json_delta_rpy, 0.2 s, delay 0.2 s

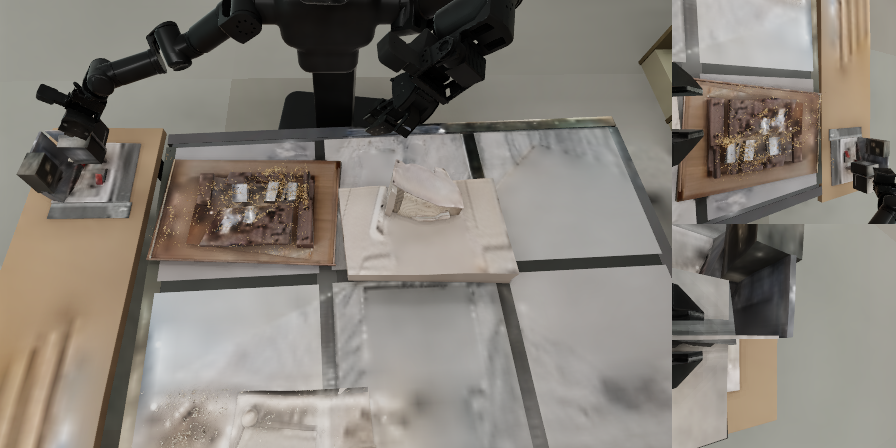R 111 -947 138, 2 -72 -70, -100 -1 -2, 22. L 489 95 614, -1 -65 -76, -100 1 0, 26. Camera 1012 13 1256, -42 0 -91, 1 100 0

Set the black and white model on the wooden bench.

{"right": {"position": {"x": 0.2, "y": 5.3, "z": 5.1}, "grip": 0.36}, "left": {"grip": 0.26}}
